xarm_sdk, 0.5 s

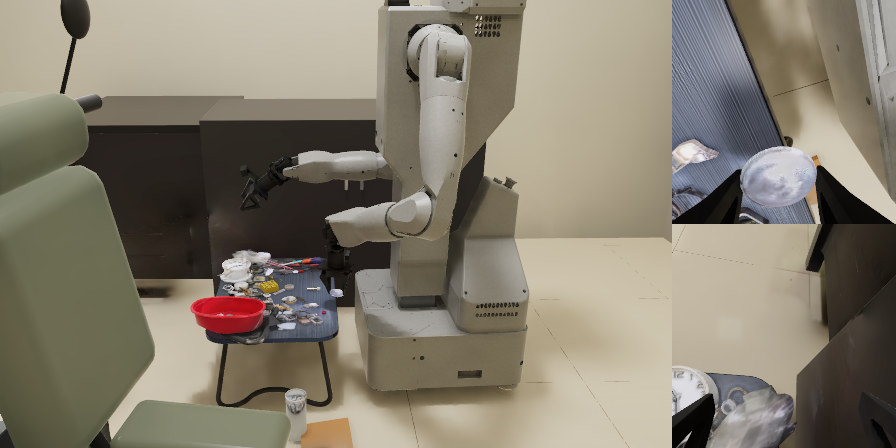R 588 -309 243, 77 -11 -63, 0 -98 18, 89. L 274 75 60, -3 -1 -100, -94 34 2, 45. Base. Head 0 75. Camera 398 1864 943, -6 -94 -34, -100 7 0
right.set_servo_cartesian([588.0, -308.6, 243.1, 164.2, -49.4, 12.2])
right.set_gripper_position(845)
left.set_servo_cartesian([273.9, 74.6, 59.6, 178.7, -1.0, -110.1])
left.set_gripper_position(423)
base.move(0.0, 0.0, 0.0)
head.move(0.0, 74.8)

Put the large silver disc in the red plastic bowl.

right.set_servo_cartesian([588.1, -308.6, 242.9, 164.2, -49.3, 12.2])
right.set_gripper_position(843)
left.set_servo_cartesian([329.2, 98.7, 118.2, 180.3, -0.3, -113.9])
left.set_gripper_position(372)
base.move(-0.1, 0.0, 0.0)
